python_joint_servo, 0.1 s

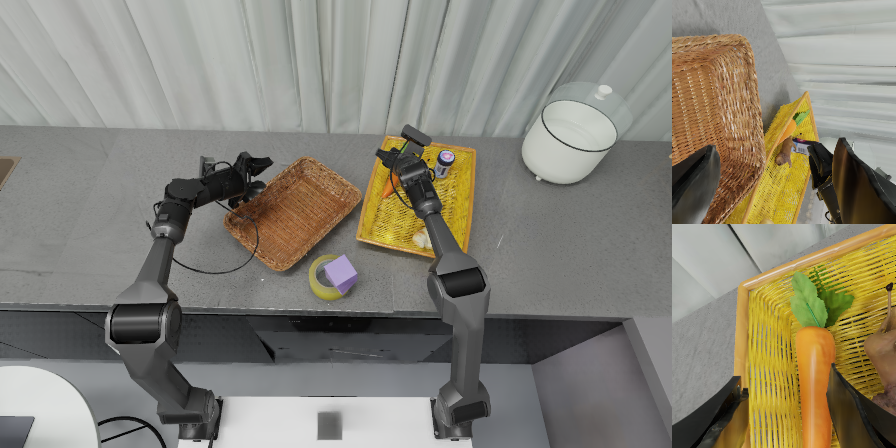R joints 13 121 -117 -18 40 52, 587 -197 126, 78 -5 -62, -33 -88 -35, 39. L joints 2 102 -89 -66 44 -7, 488 156 195, 69 -61 -39, 21 -35 91, 63. Camera -86 -10 874, 53 -1 -84, -1 -100 1
right.servo_j([0.231, 2.119, -2.050, -0.320, 0.705, 0.905])
right.gripper.move(0.039)
left.servo_j([0.038, 1.782, -1.550, -1.160, 0.773, -0.123])
left.gripper.move(0.063)

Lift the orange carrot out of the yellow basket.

right.servo_j([0.231, 2.114, -2.053, -0.315, 0.693, 0.899])
right.gripper.move(0.038)
left.servo_j([0.037, 1.748, -1.552, -1.182, 0.803, -0.120])
